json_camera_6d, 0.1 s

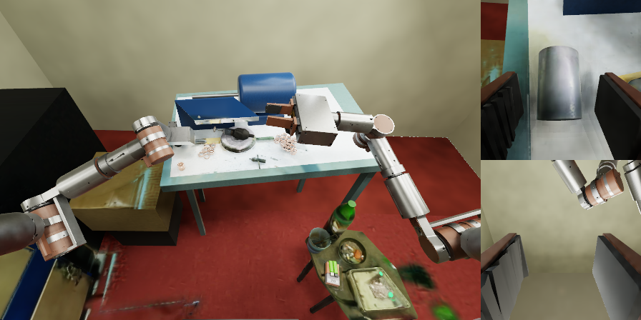R 78 -113 571, -100 -9 -4, -4 76 -64, 40. L -220 -67 800, -2 4 100, 100 -2 2, 44. Base. Head 0 49. Camera 589, 0 -65 -76
{"right": {"position": [0.078, -0.113, 0.571], "rotation": [-0.090, 0.639, 0.764, -0.041, 0.764, -0.644], "gripper": 0.040}, "left": {"position": [-0.220, -0.067, 0.800], "rotation": [-0.022, -0.999, 0.040, 1.000, -0.021, 0.019], "gripper": 0.044}, "base": [0.000, 0.000, 0.000], "head": [0.000, 0.849]}

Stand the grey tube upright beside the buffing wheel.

{"right": {"position": [0.078, -0.114, 0.570], "rotation": [-0.091, 0.639, 0.764, -0.041, 0.764, -0.644], "gripper": 0.040}, "left": {"position": [-0.221, -0.067, 0.804], "rotation": [-0.022, -0.999, 0.042, 1.000, -0.021, 0.021], "gripper": 0.043}, "base": [0.000, 0.000, 0.000], "head": [0.000, 0.846]}
